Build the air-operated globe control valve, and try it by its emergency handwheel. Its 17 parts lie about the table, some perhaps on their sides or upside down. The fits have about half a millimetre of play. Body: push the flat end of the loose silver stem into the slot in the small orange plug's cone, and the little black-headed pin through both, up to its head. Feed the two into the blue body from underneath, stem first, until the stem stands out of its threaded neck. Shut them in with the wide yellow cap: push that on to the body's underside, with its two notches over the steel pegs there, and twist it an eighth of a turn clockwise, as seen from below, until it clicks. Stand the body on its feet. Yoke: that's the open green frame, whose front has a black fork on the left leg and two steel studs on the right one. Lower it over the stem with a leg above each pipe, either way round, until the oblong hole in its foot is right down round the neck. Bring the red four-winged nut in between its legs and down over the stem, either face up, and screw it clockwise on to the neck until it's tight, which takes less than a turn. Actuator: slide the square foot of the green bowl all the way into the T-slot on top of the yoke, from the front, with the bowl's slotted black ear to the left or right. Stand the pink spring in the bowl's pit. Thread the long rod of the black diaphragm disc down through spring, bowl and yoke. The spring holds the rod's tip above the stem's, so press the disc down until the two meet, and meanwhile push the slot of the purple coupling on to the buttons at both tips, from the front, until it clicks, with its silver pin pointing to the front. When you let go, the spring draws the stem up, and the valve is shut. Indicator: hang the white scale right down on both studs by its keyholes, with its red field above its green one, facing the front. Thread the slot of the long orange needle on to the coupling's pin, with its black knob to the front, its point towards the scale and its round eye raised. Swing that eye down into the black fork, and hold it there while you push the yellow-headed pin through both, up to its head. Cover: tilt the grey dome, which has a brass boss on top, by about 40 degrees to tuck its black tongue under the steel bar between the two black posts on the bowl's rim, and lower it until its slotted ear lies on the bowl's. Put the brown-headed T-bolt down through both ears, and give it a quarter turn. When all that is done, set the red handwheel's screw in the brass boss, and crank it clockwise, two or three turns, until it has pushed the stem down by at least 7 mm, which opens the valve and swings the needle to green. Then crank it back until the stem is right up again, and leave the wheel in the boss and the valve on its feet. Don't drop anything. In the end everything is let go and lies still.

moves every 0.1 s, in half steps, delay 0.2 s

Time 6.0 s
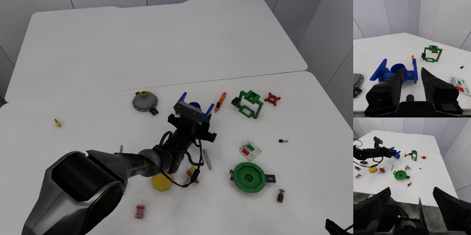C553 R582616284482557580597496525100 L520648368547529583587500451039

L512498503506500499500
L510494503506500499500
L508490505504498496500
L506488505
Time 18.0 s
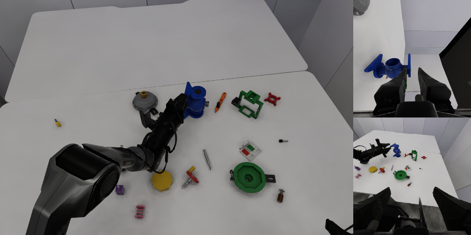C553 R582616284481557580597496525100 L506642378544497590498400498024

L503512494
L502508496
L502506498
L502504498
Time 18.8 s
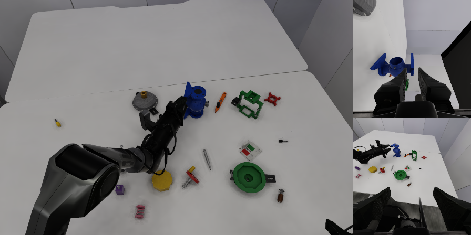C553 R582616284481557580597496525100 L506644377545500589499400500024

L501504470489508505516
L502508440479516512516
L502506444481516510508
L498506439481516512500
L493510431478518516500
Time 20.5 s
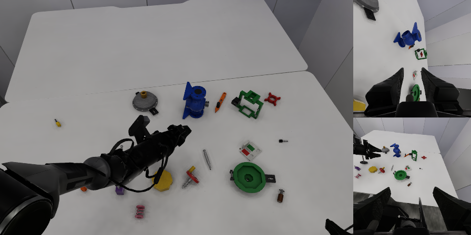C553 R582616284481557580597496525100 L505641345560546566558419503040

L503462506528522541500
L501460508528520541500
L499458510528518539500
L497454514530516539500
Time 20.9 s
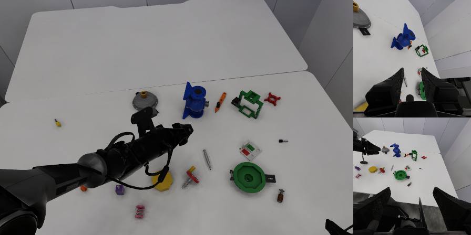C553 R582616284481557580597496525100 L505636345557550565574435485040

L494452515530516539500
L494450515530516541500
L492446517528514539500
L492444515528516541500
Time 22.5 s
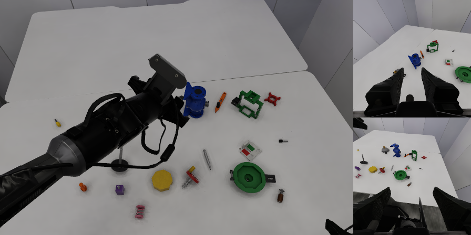C553 R582616284481557580597496525100 L497604350534554577576533444040

L462450500517508548500
L460456500515506548500
L458462500513506548500
L456468497511506547500
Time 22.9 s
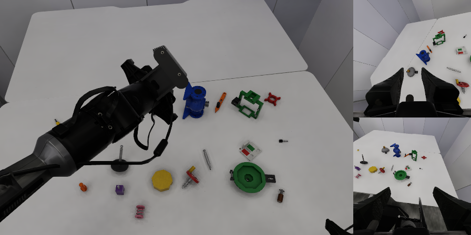C553 R582616284481557580597496525100 L491596349524554581561557444040

L454472495509504547500
L454480495505504549500
L454488495503504549500
L454502495499504550500
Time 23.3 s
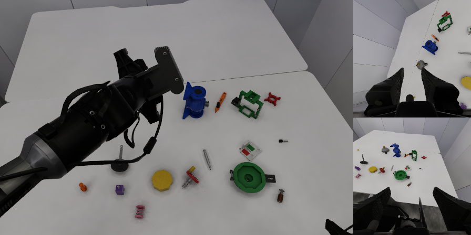C553 R582616284481557580597496525100 L483592348511555583537575445040

L456512493497504550500
L457526491493506548500
L461534492489506543500
L471532493491504533500
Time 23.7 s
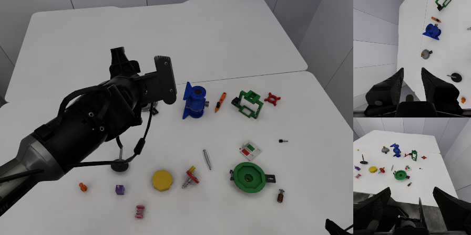C553 R582616284481557580597496525100 L477593347499557582516581444040

L476528496491502525500
L480530498494500519500
L482530498494500517500
L486528501492500515500
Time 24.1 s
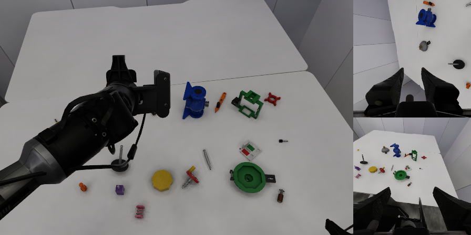C553 R582616284481557580597496525100 L472597345492560580500580440040

L488524501493500513500
L488526501493500513500
L488528501493500511500
L488528501493498511500
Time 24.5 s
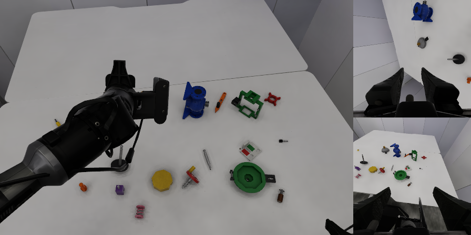C553 R582616284481557580597496525100 L470600345488561578494578438040

L490522501495498510500
L492518503497498508500
L494514503
L496512504
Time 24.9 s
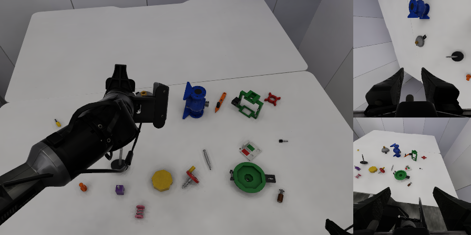C553 R582616284481557580597496525100 L469602344485562577490577437040

L498510504
L498510504
L498508504
L498504502
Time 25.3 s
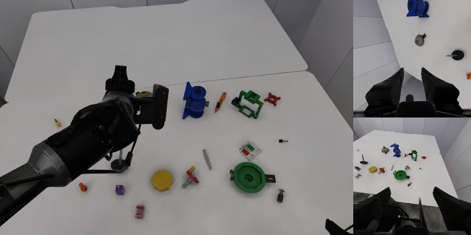C553 R582616284481557580597496525100 L469603344485562577489576436040

hold
hold
hold
L486526495493502511500
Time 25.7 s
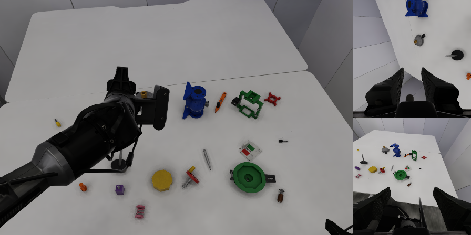C553 R582616284481557580597496525100 L469603344485562577489576436040

L473554489485504525500
L475552489485504527500
L469560487483504528500
L468566483483506530500
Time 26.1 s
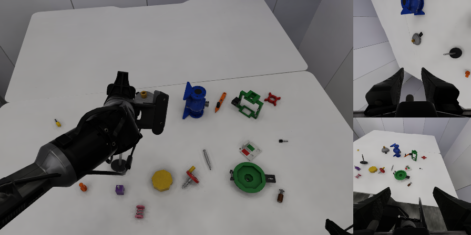C553 R582616284481557580597496525100 L467609343480565573482571432040

L468566483483506528500
L464570478483506530500
L460570476481506530500
L462564476481506528500
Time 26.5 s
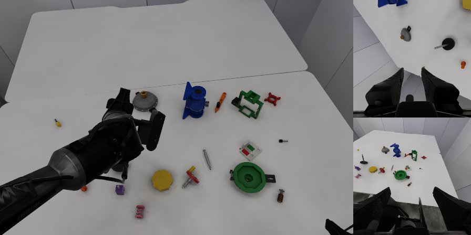C553 R582616284481557580597496525100 L463618341473567569472563427040

L461566474481506528500
L459568470479508528500
L457572467479508528500
L455570465477508528500
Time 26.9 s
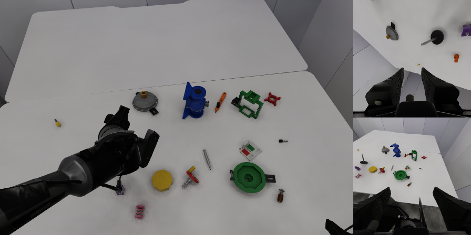C553 R582616284481557580597496525100 L457629337465569563461550423040

L456568461477508528500
L456566461477510526500
L454562457477510526500
L454560455477510524500
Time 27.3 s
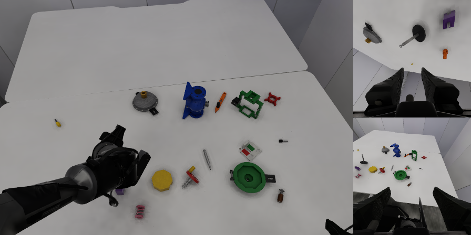C553 R582616284481557580597496525100 L450641331456571556453534419040

L460554458478510522500
L473540469482508516500
L477532473485508512500
L479528474487508511500
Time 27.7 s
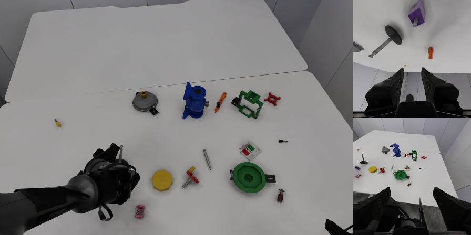C553 R582616284481557580597496525100 L442650323448570549445517418040

L479526474487508511500
L480524476487506509500
L484520480489506509500
L486518482489504507500
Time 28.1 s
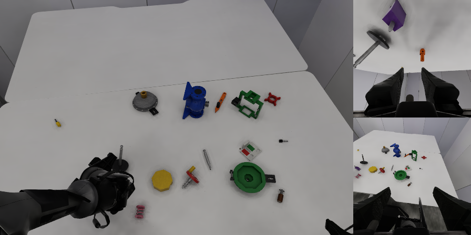C553 R582616284481557580597496525100 L439653320446570547443510419040

L488516485491504507500
L488516485491504505500
L488516483491504505500
L490514485491504505500
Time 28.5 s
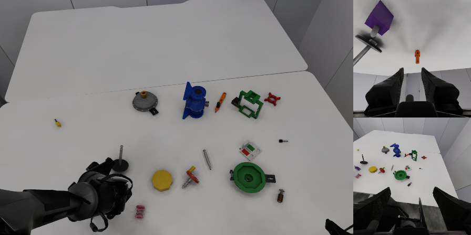C553 R582616284481557580597496525100 L437656318444570545441505419040

L493510489494504503500
L495508491494504503500
L497506494496502502500
L497506494
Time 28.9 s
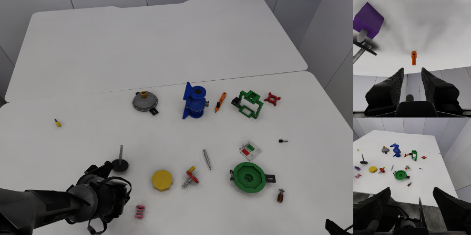C553 R582616284481557580597496525100 L436657317444570544441502420040

L497506494
L497506494
L498504496
L498504498
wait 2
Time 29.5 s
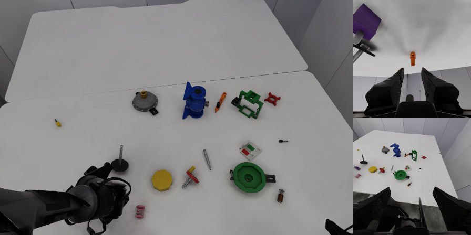C553 R582616284481557580597496525100 L435657316443570543440502420040

hold
hold
L498508502500492500486
L494516503500484500486
L493518507500484500493
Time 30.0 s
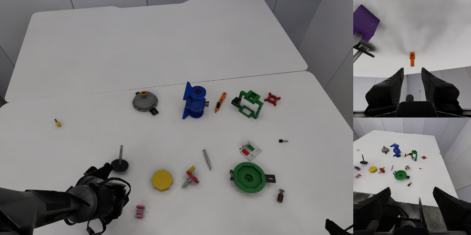C553 R582616284481557580597496525100 L435658316443570543440501420036

L493514507502486498500
L493512507504488498500
L495510508504488498500
L497512510504490498500
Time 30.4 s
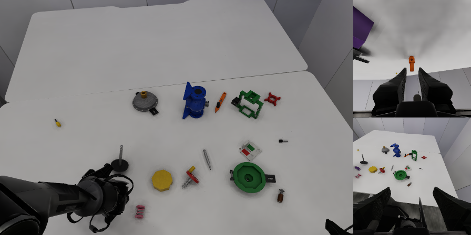C553 R582616284481557580597496525100 L434662316440571538444498417027

L497510510504492498500
L499504508504494498500
L503498508506496499500
L505496511506496497500
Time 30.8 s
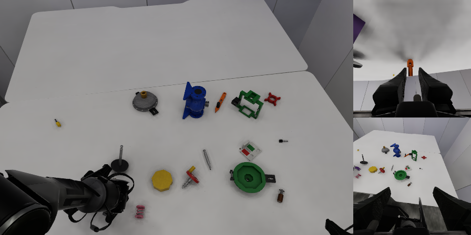C553 R582616284481557580597496525100 L433664316439571536447497415027

L505496509504496496500
L505496509
L503498506
hold
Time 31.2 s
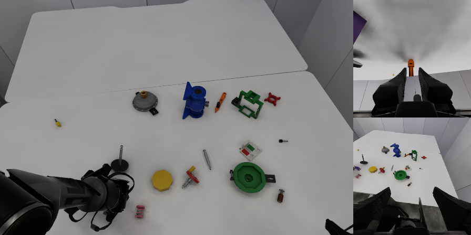C553 R582616284481557580597496525100 L433664317439570536448499415027

hold
hold
hold
L498500498500500500474
L498500498500500500474
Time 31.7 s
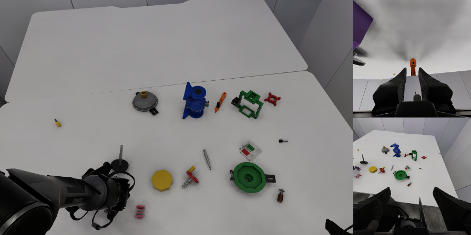C553 R582616284481557580597496525100 L433663318439570537448500415027

L500500498500500500489
L500500498500500500492
L500500498500500500492
L500500500500500502492
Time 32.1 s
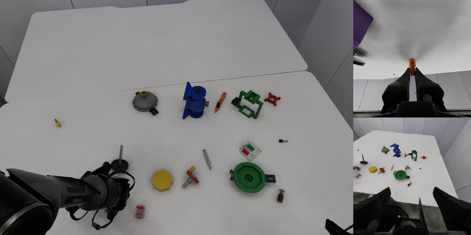C553 R582616284481557580597496525100 L433664318439570537449500414009

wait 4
L513470495500498496492
L529442489501496490492
L542444498504492476492
L547462509508488467492
L549476515510486459492
L554480522513486455492
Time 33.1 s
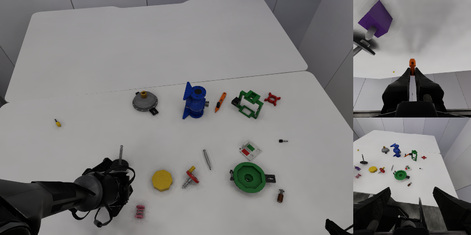C553 R582616284481557580597496525100 L438657317444576534455506411009

L558478524515488453492
L562478527515488451492
L564478527515490451492
L566478527515490449492
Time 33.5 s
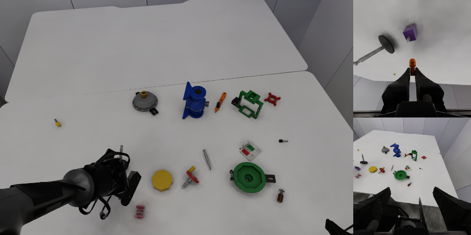C553 R582616284481557580597496525100 L446655319460585535467522408009

L570478525515490449492
L572476524517490450492
L574474524517490450492
L572472524517490450492
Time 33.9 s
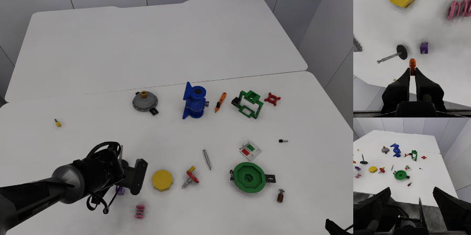C553 R582616284481557580597496525100 L454653321477590537480532408009

L572470526518488448492
L570466525518486448492
L568462527518484448492
L564460527517484450492
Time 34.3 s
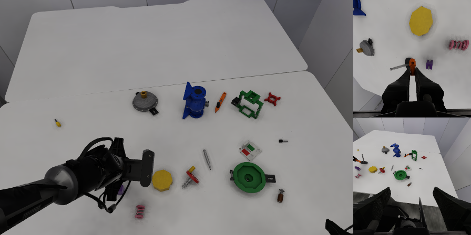C553 R582616284481557580597496525100 L466651324500590543498543410009

L557458528519482450492
L551456529521480452492
L545452529521478452492
L543448529519478452492
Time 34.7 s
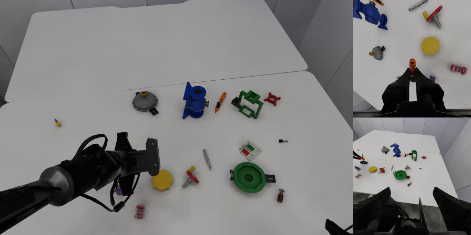C553 R582616284481557580597496525100 L475647328517585550518547414009

L541446528519480452492
L539444528519482452492
L536440526517480450492
L534438524517480450492
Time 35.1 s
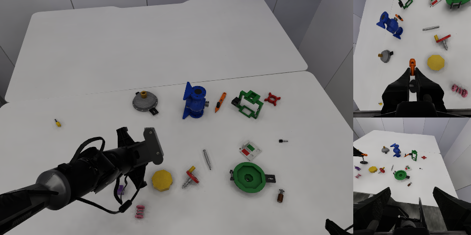C553 R582616284481557580597496525100 L480642331528576558537547420009

L530436523518482448492
L526434523516482447492
L522432522516482447492
L520430520515484449492
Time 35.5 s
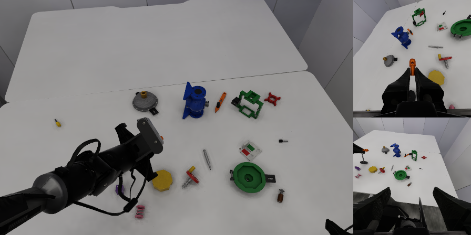C553 R582616284481557580597496525100 L485635335540562568560538430009

L512428521517482452492
L503426524515480449492
L491426529517476450492
L481426532519474452492
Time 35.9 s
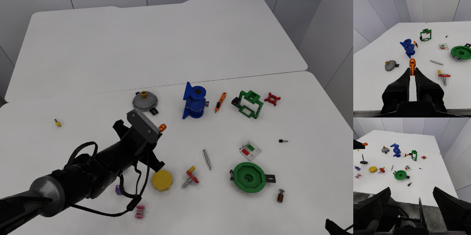C553 R582616284481557580597496525100 L488628338546550574573526437009

L468428535519472454492
L456432536519470456492
L444438536518466460492
L434444537518464462492
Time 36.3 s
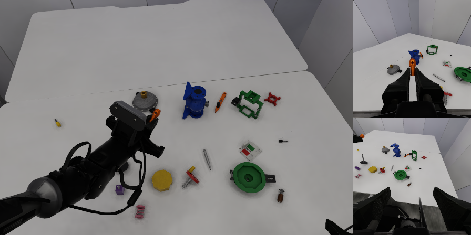C553 R582616284481557580597496525100 L485620343544534583586511450009

L426452536518464466492
L426460531517468472492
L437470526514472477492
L446476518512476483492
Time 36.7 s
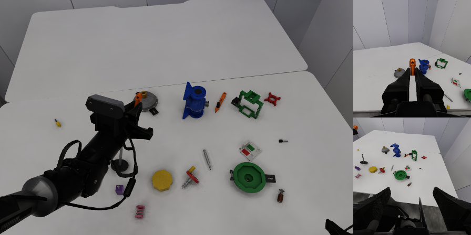C553 R582616284481557580597496525100 L475614349532521592595496468009

L454478513509480487492
L461480510509484489492
L467482509509488491492
L473484507509490493492
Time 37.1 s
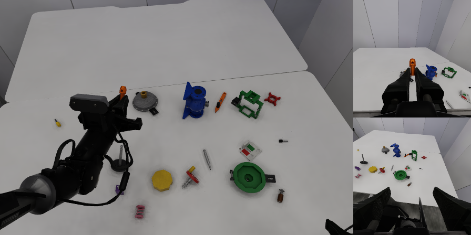C553 R582616284481557580597496525100 L467612352521516596597488480009

L475484505509490493492
L477484506509490495492
L475482505509490495492
L477482504509490495492
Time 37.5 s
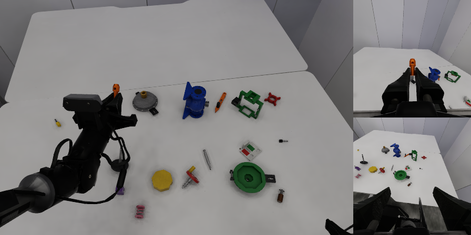C553 R582616284481557580597496525100 L463611353517514598598485485009

L484482502508494497492
L490484501508496499492
L494486501508498499492
L494486499508498499492
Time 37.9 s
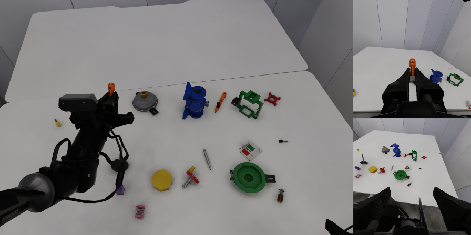C553 R582616284481557580597496525100 L461611354514513598598483489009

L494486499508498499492
L496488500
L498490500
L500496500
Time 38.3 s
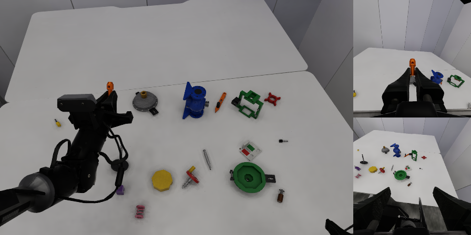C553 R582616284481557580597496525100 L460610354513511599598483489009

hold
hold
hold
hold
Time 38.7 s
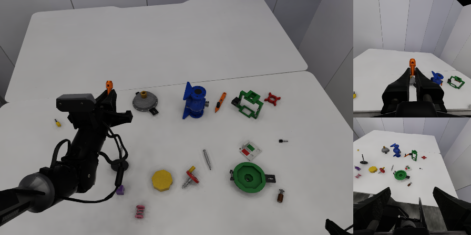C553 R582616284481557580597496525100 L460609354513509599598483489009

R488474523484498502460
R475448548467496505460
R463440565463496504460
R460448574469498505473
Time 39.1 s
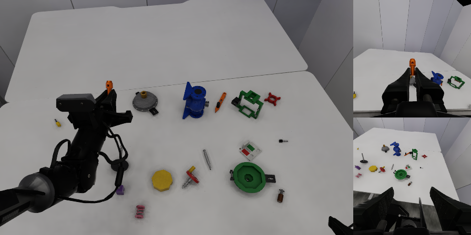C553 R581615285481562576596497527075 L460609354513509599598483489009

R460462576472498501486
R470474553482498502500
R468484553484500502500
R460492560482500502500
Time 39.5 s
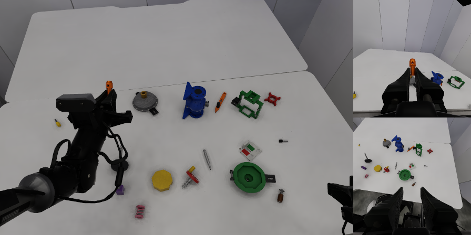C553 R575608296479576562596504528039 L460609354513509599598483489009

R452494571478500500500
R464494559484500498500
R464502557486500499500
R460510560484500496500
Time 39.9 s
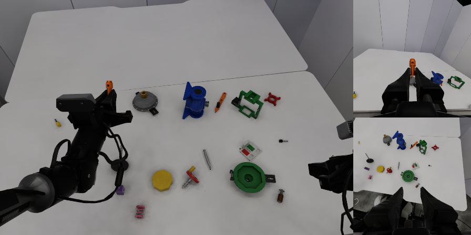C553 R567607306478584550596508528039 L460609354513509599598483489009

R453516569482500496500
R462510554488502497500
R463516550490502497500
R458524554488502497500
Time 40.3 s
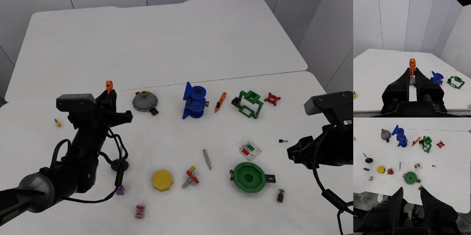C553 R560610315480589540596509527039 L460609354513509599598483489009

R451532561485500494500
R463526548488500495500
R461530542490500495500
R457538544490502495500
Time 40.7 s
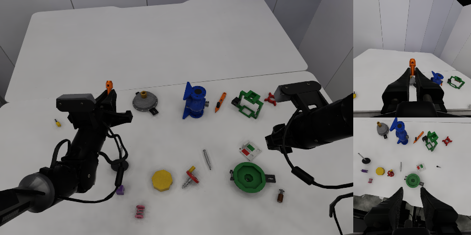C553 R553615323482593531596509526039 L460609354513509599598483489009

R451546549486502495500
R464534540490500497500
R464538536492500495500
R458546534490500495500
